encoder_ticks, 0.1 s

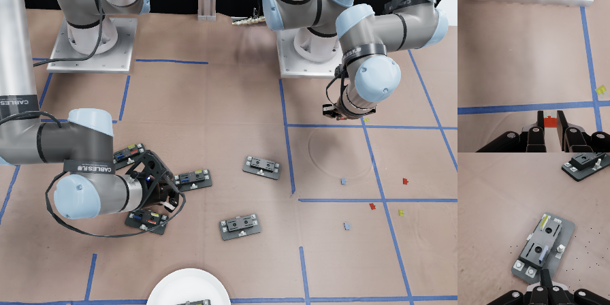R joints 94 -53 93 -105 -60 -133, 529 -69 20, -41 48 -78, 76 65 0, 0. L joints -77 -93 -128 -69 105 191, 331 381 76, -39 18 -90, 5 98 17, 16. Camera 871 14 798, -50 6 -86, 2 100 6
3118,1439,3105,853,1365,530,0,1168,993,594,1261,3243,4220,16

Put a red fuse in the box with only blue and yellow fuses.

3118,1439,3105,853,1365,530,0,1172,1065,540,1340,3221,4212,0
